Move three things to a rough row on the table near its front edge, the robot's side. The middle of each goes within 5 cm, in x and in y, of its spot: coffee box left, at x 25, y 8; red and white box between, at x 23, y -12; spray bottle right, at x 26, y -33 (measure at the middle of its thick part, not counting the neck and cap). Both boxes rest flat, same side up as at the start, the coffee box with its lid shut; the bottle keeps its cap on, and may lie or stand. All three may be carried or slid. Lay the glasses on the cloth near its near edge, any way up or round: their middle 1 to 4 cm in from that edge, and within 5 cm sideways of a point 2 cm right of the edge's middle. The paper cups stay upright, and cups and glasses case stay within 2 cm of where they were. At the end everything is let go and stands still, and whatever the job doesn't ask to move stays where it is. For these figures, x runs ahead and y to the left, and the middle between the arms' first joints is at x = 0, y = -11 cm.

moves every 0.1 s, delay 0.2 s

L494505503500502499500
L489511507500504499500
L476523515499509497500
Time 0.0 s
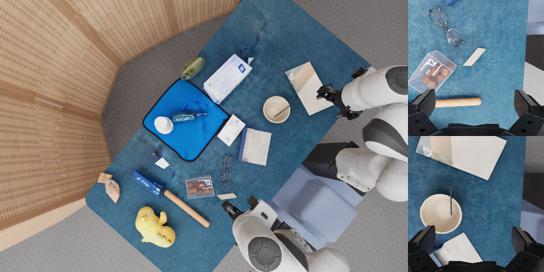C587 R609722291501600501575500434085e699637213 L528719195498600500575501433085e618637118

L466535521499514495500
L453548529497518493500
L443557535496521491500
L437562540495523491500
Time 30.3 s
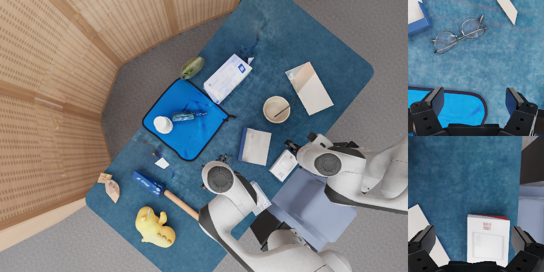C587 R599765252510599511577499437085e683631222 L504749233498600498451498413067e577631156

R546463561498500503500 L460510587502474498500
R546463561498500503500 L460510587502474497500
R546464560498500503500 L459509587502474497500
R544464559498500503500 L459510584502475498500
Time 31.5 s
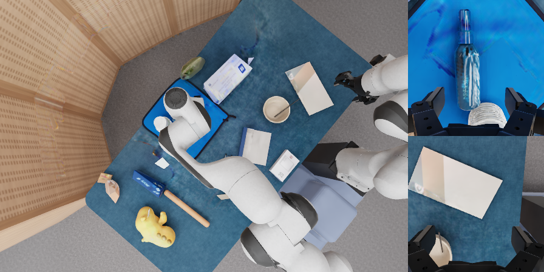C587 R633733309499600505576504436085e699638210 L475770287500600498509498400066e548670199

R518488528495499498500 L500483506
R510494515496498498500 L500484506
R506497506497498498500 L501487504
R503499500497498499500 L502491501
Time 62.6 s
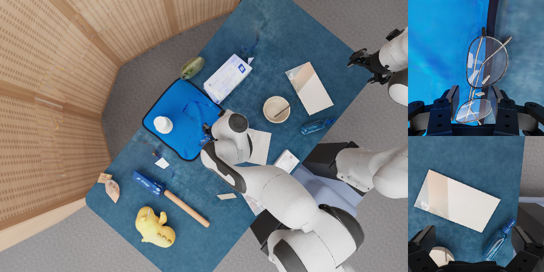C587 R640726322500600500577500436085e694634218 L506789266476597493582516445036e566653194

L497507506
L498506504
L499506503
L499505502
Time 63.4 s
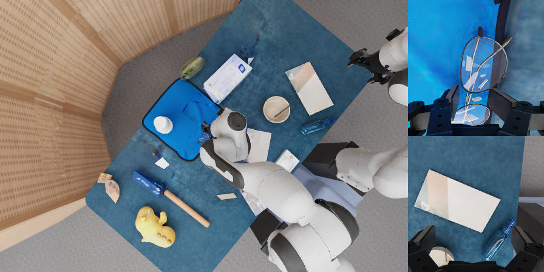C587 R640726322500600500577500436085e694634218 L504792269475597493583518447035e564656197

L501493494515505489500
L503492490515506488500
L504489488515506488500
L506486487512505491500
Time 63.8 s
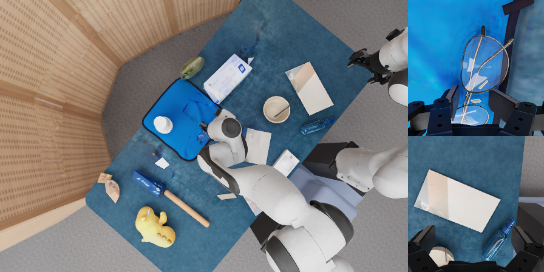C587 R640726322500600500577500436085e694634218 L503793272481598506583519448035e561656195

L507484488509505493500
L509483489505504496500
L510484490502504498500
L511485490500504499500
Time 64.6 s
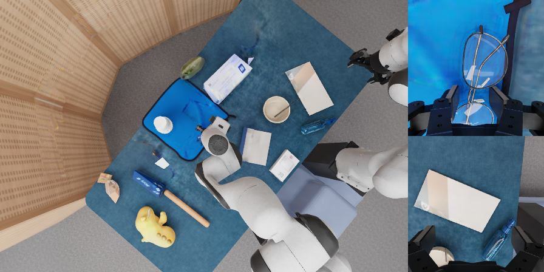C587 R640726322500600500577500436085e694634218 L502792271491598520584518449035e552655188

L502493493
L499495497
L497498501
L498500502
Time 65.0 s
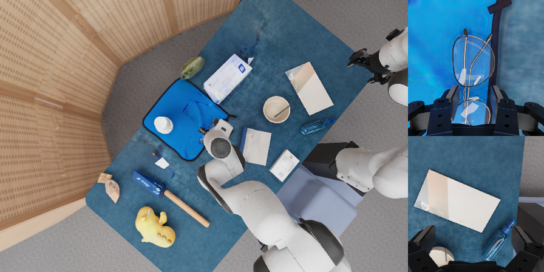C587 R640726322500600500577500436085e694634218 L505790268492598520583518447035e553652185

L499502503
L499502503
L499502503
L499502503
L499502503
L499502503
L499502503
L498502503
L499502503
L499503502
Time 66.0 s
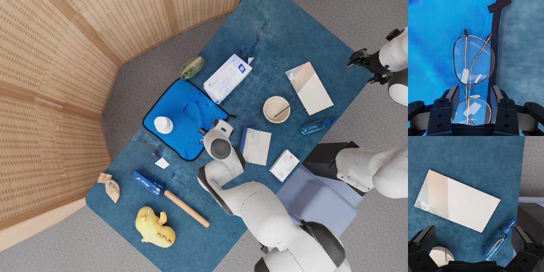C587 R640726322500600500577500436085e694634218 L505789268492598520583518447035e553652185

L499503502
L500503501
L500503501
hold
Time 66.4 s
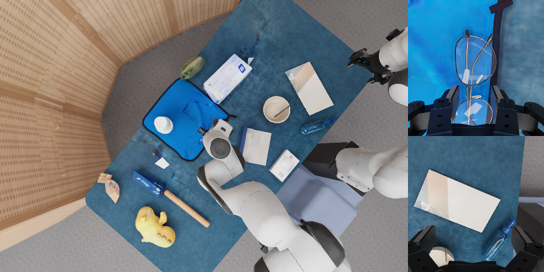C587 R640726322500600500577500436085e694634218 L504789268492598520583518447035e553652185

hold
hold
hold
hold
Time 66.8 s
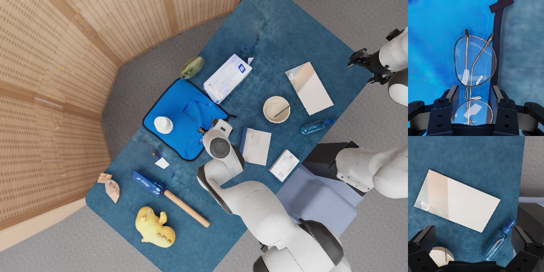C587 R640726322500600500577500436085e694634218 L504790269492598520583517447035e553652185

L501493499
L502487497
L503477495
L504468493
L504455492
L504446489
L503442488
L503443486
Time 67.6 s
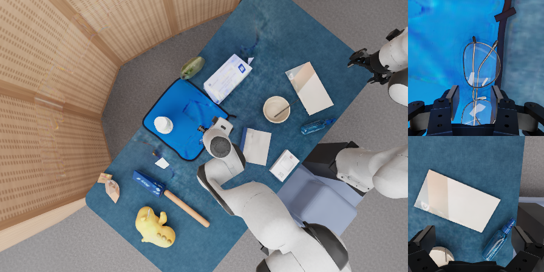C587 R640726322500600500577500436085e694634218 L504784270492597521583518447035e555650183

L503453485
L504465484
L504479484
L504490484
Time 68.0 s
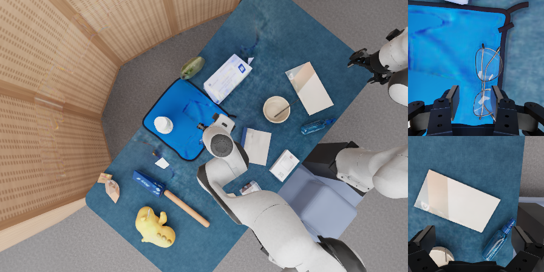C587 R640726322500600500577500436085e694634218 L504769271492597521583518448035e560644178

L504495484
L504497485
L504496485
L504495486
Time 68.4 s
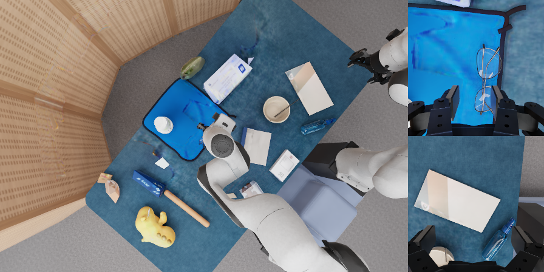C587 R640726322500600500577500436085e694634218 L504766271492597521583518447035e562642176

L503495487
L502494490
L502495494
L502497498
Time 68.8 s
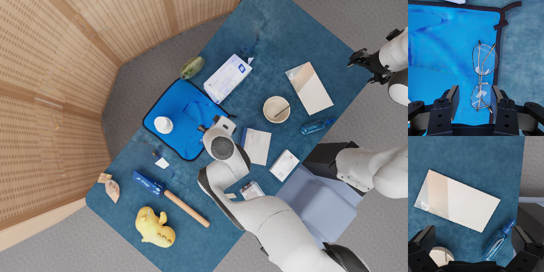C587 R640726322500600500577500436085e694634218 L504766268492598520583518447035e562641175

hold
L500502502
L499503502
L498503502
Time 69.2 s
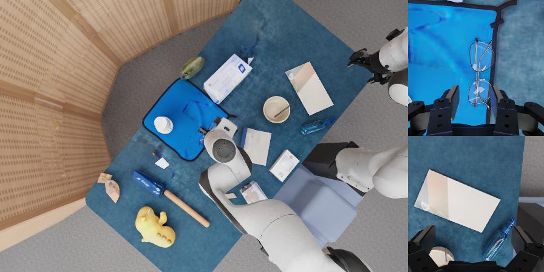C587 R640726322500600500577500436085e694634218 L505764267492598520583518447035e563640173

L498503503
L498502503
L498502503
L498502503
L498502503
L498502503
L498502503
L498502503
L498502503
L498501502
L499500502
hold
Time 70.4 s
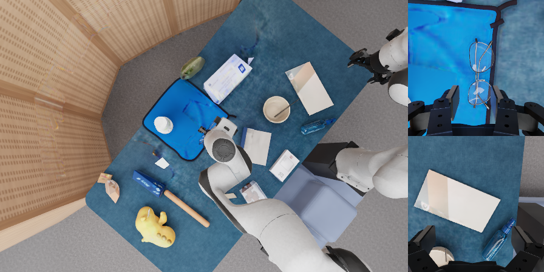C587 R640726322500600500577500436085e694634218 L505765267492598520583517447035e563640174

hold
hold
hold
hold
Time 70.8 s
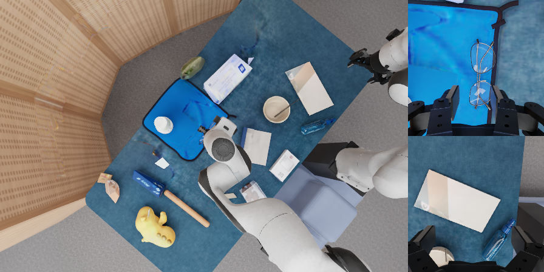C587 R640726322500600500577500436085e694634218 L505765267492598520583518447035e563640174

hold
hold
hold
hold
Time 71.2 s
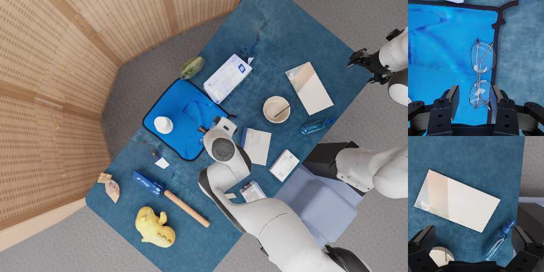C587 R640726322500600500577500436085e694634218 L505765267492598520583518447035e563640174

hold
hold
hold
hold
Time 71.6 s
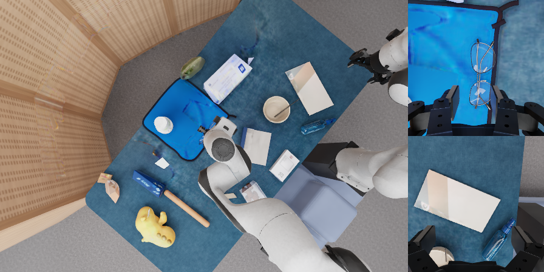C587 R640726322500600500577500436085e694634218 L505765267492598520583518447035e563640174

hold
hold
hold
hold
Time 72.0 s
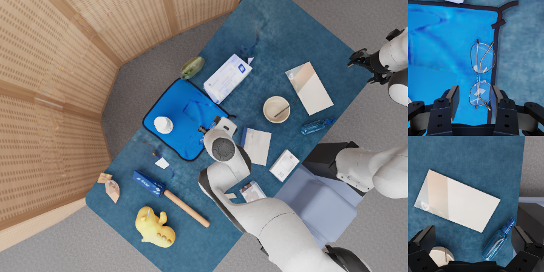C587 R640726322500600500577500436085e694634218 L505765268492598520583518447035e563640174

done
